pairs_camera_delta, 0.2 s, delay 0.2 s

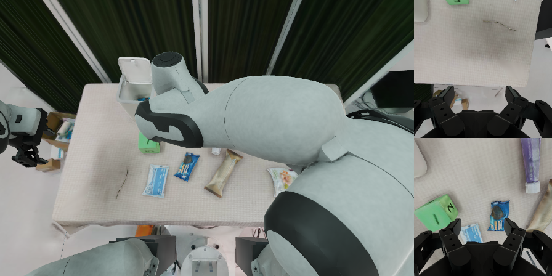R -107 -13 790, -4 52 85, 94 32 -15, 72. L -491 29 680, 0 38 92, 5 92 -38, 85. Camera 870, 0 -39 -92

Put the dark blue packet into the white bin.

R: position x=+37 y=+60 z=+33 rotation rx=-10.7 ry=-3.1 rz=+5.1 grip=+1 | L: position x=+0 y=+0 z=+0 rotation rx=+0.0 ry=+0.1 rz=+0.0 grip=-1
